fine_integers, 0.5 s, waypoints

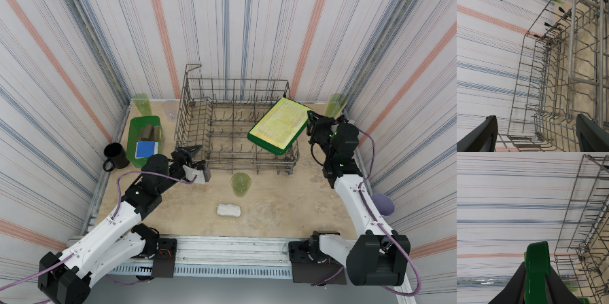R 392 -255 325, 95 29 -8, -7 -5 -100, 12. L 259 115 263, 74 -63 -23, -40 -15 -90, 60. Camera -165 10 952, 54 1 -84, 2 -100 0
39176,-25453,32530,-14181,10233,-9822,1204,25862,11477,26345,-13198,18229,-17330,6002

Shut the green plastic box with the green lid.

39156,-25454,32568,-14181,10233,-9822,0,25985,4708,29877,-8795,18199,-18815,5976
